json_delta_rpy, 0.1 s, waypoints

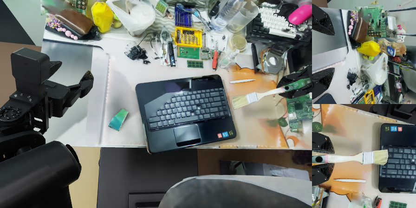R 351 -339 138, -2 14 -99, 97 24 1, 19. L 357 327 166, 77 -22 -60, -26 -97 2, 70. Camera 141 212 707, 23 -19 -95, 1 -98 20

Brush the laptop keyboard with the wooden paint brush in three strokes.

{"right": {"position": {"x": -19.7, "y": -30.2, "z": -40.0}, "rotation": {"roll": 9.4, "pitch": 3.0, "yaw": -14.5}, "grip": 0.13}, "left": {"position": {"x": -39.7, "y": -30.5, "z": -30.0}, "rotation": {"roll": -0.4, "pitch": -0.6, "yaw": 0.5}}}
